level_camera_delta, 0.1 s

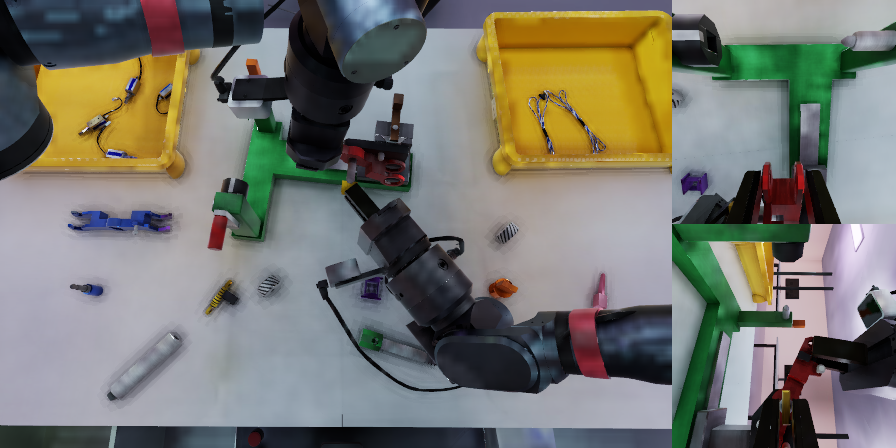R 23 482 190, -61 0 79, -1 -100 -1, 6. L -34 448 249, -19 98 1, 13 1 99, 28. Camera 602, 0 96 29, 100 0 0

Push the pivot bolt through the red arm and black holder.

R501500504500500500494 L500500500500500500472
